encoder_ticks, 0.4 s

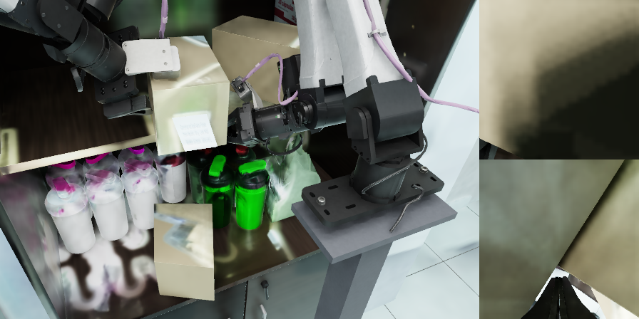R joints -1 135 16 81 -54 10, 280 -182 421, 48 80 -36, 50 -59 -63, 0. L joints -50 109 63 0 -1 59, 317 -63 524, 46 -52 -72, -78 14 -61, 85. Camera -287 29 830, 72 -33 -61, -40 -92 3
2032,3579,2228,2969,1434,2167,0,1482,3290,2767,2052,2040,2720,85

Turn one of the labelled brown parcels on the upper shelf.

2038,3563,2240,2950,1397,2165,0,1487,3280,2751,2048,2067,2726,84
